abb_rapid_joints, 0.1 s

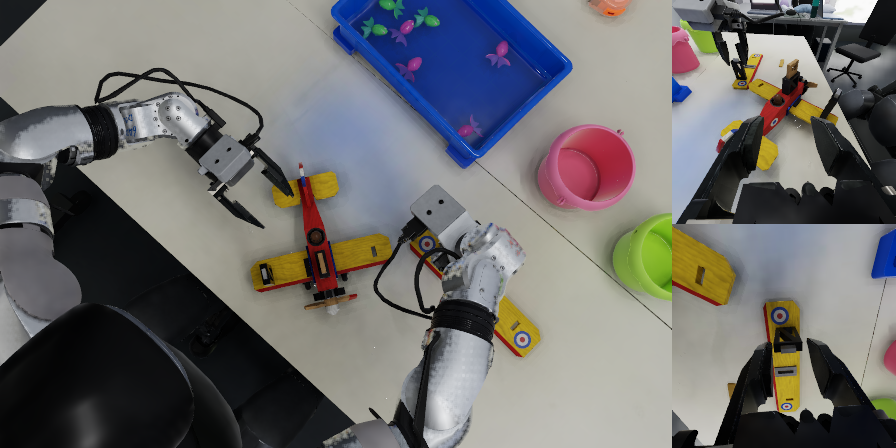R joints -85 -37 88 46 27 21 60, 352 -139 58, 1 17 -99, 99 -10 -1, 40. L joints -45 62 -69 17 -52 -30 -56, 234 76 96, -3 -94 -34, -100 2 1, 49. Camera 192 -68 905, 10 8 -99, 65 -76 0
T_ROB_R: MoveAbsJ [-85.2,-37.1,87.9,46.5,27.0,21.5,60.2], vmax, fine, tool0;
T_ROB_R: g_MoveTo 39.6;
T_ROB_L: MoveAbsJ [-45.4,62.1,-68.7,17.2,-52.3,-29.9,-55.9], vmax, fine, tool0;
T_ROB_L: g_MoveTo 49.0;

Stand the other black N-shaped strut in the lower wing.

T_ROB_R: MoveAbsJ [-83.8,-35.4,88.0,49.2,26.7,19.9,59.6], vmax, fine, tool0;
T_ROB_R: g_MoveTo 40.6;
T_ROB_L: g_MoveTo 49.7;
